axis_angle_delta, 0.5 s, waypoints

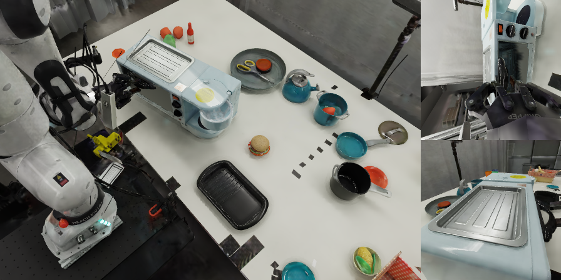R 360 248 189, 95 3 -32, -32 -6 -95, 36. Camera 78 -449 971, 35 38 -86, 74 -68 0

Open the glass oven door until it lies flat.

position: 0.4 0.9 -0.5; rotation: -0.28 0.96 0.03 1.4
